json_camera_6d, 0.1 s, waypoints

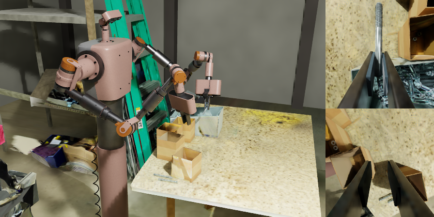R 118 64 1699, 22 82 53, 69 26 -68, 21. L 252 -5 1968, -6 100 -3, -92 -5 40, 9. Camera 862, 0 -94 -34
{"right": {"position": [0.118, 0.064, 1.699], "rotation": [0.690, -0.513, 0.510, 0.691, 0.258, -0.675], "gripper": 0.021}, "left": {"position": [0.252, -0.005, 1.968], "rotation": [-0.395, -0.054, -0.917, -0.916, -0.047, 0.397], "gripper": 0.009}}

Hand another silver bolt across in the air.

{"right": {"position": [0.047, 0.107, 1.651], "rotation": [0.903, -0.377, 0.204, 0.337, 0.330, -0.882], "gripper": 0.021}, "left": {"position": [0.278, -0.036, 2.059], "rotation": [-0.425, 0.152, -0.892, -0.902, 0.008, 0.431], "gripper": 0.000}}
